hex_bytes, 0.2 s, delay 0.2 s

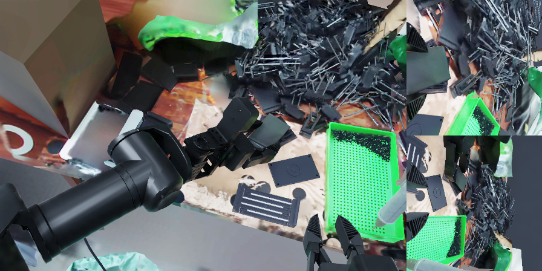R 207 630 175, 6 43 90, 100 0 -7, 33. L 140 746 405, 70 53 48, 57 0 -82, 56. Camera 770, 0 88 48, 100 0 0

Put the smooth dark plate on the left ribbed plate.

800800800800800800A537EB80A7FE7FD7F5800420
